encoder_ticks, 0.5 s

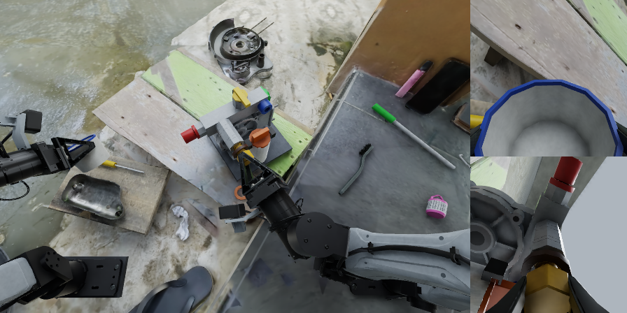R joints 73 98 22 75 42 -115, 217 -24 288, 86 51 -1, -21 38 90, 28. L joints 30 73 30 -20 46 13, 277 369 218, 63 -47 -62, -11 -84 53, 80. Camera 54 0 692, 39 0 -92, 0 -100 0
2878,3168,2301,2900,2526,744,28,2388,2881,2394,1815,2570,2192,80

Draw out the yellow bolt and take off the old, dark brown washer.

2878,3168,2301,2900,2526,744,0,2089,2902,2251,2305,2602,2282,39
